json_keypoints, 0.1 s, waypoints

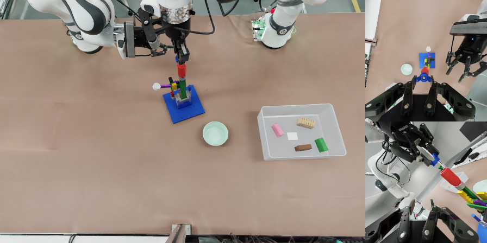R 286 -7 349, 9 100 -3, 67 -9 -74, 46. L 409 17 418, 0 0 -100, -94 -34 0, 41. Camera 871 50 1022, -35 -4 -94, 0 100 -4
{"right": {"points": [274.7, -126.1, 352.8, 263.9, -3.9, 373.0, 307.9, -9.6, 324.4]}, "left": {"points": [408.4, 16.1, 538.0, 380.0, 6.0, 417.9, 437.6, 27.0, 418.2]}}

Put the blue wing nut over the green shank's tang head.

{"right": {"points": [275.1, -125.7, 352.0, 264.3, -3.4, 372.4, 308.2, -9.1, 324.0]}, "left": {"points": [406.9, 19.5, 528.2, 396.9, 16.3, 408.2, 416.7, 23.7, 408.2]}}
